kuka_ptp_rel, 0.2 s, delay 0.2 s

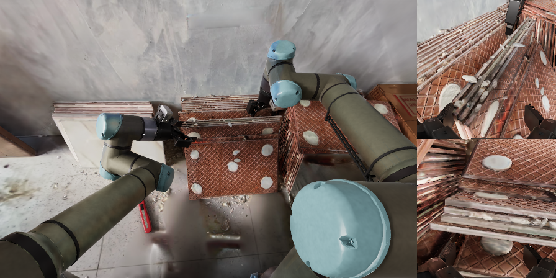R joints 85 -71 87 -107 -95 -13, 625 -256 213, 0 -7 -100, -15 99 -7, 88. L joints 65 -79 122 -177 -120 -159, 544 55 231, 33 -71 -62, -87 -49 11, 88. Camera 126 26 858, 52 -6 -85, -6 -100 3

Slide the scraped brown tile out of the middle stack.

R: PTP_REL {A1 0.57, A2 0.19, A3 -0.29, A4 0.14, A5 -0.02, A6 0.58}
